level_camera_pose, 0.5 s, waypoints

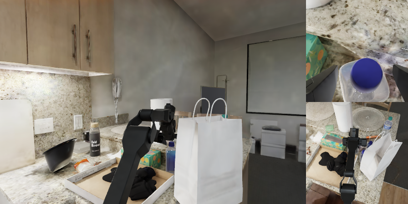R 96 274 862, 22 73 65, 95 0 -32, 57. Camera 443, 0 6 100, 100 1 0
R524569466522573565595500468057

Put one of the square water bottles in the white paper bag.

R524568465522571567595500468051
